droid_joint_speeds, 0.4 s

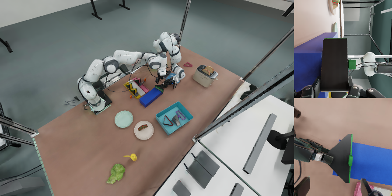R joints 84 45 -27 -70 19 110 48, 310 155 184, 1 -2 -100, 17 -99 2, 84. L joints -48 43 34 -138 -102 71 82, 330 185 90, -20 -98 -5, -1 -5 100, 44. Camera 871 -572 1204, -40 38 -83, 68 73 0

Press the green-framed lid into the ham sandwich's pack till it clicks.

[0.00, 0.01, -0.01, 0.01, 0.01, -0.01, 0.01, 0.00, 0.00, 0.00, 0.00, 0.00, 0.00, 0.00, 0.00, 0.95]
